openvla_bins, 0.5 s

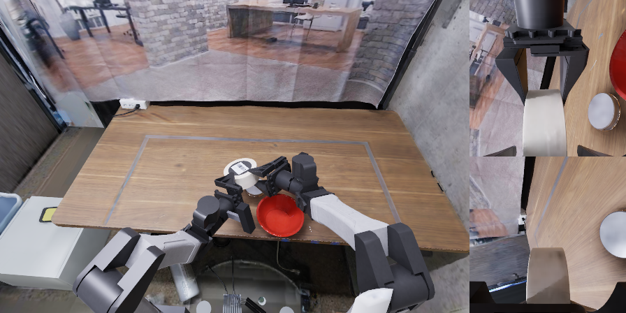R 59 68 810, -60 -26 76, 27 83 49, 45. L -4 91 812, 59 -53 61, 24 83 50, 74. Camera 824, -1 -66 -75

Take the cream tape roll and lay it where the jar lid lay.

173 111 149 128 135 135 0 122 141 116 91 135 114 255
